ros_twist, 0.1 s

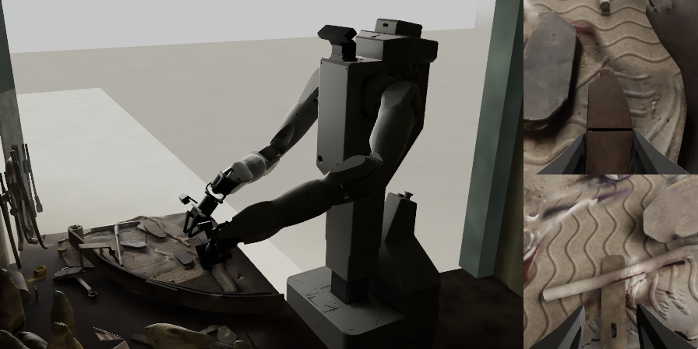R 700 -49 26, 69 5 -73, -3 -99 -10, 41. L 719 157 14, -1 -69 -72, -100 0 1, 37. Base. Camera 1309 1592 876, -45 -82 -34, -88 48 0

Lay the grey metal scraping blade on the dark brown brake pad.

right_twist: {linear: {x: 0.014, y: -0.008, z: 0.004}, angular: {x: -0.03, y: -0.06, z: -0.01}}
right_gripper: {position: 0.040}
left_twist: {linear: {x: 0.000, y: 0.000, z: 0.000}, angular: {x: 0.00, y: 0.00, z: 0.00}}
left_gripper: {position: 0.000}
cmd_vel: {linear: {x: 0.000, y: 0.000}, angular: {z: 0.00}}
